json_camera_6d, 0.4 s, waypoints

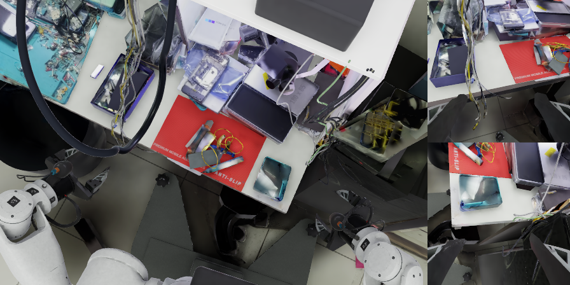R 291 160 1104, -30 -37 88, 56 -81 -15, 79. L -312 44 1131, 52 -46 73, 77 61 -17, 82. Camera 1261, 0 -24 -97
{"right": {"position": [0.291, 0.160, 1.104], "rotation": [-0.770, -0.450, -0.452, 0.562, -0.814, -0.148], "gripper": 0.079}, "left": {"position": [-0.312, 0.044, 1.131], "rotation": [0.368, -0.647, -0.668, 0.774, 0.611, -0.166], "gripper": 0.082}}

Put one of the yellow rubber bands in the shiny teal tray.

{"right": {"position": [0.168, 0.098, 1.133], "rotation": [-0.922, -0.141, -0.360, 0.200, -0.971, -0.131], "gripper": 0.059}, "left": {"position": [-0.312, 0.044, 1.131], "rotation": [0.368, -0.647, -0.668, 0.774, 0.611, -0.166], "gripper": 0.082}}
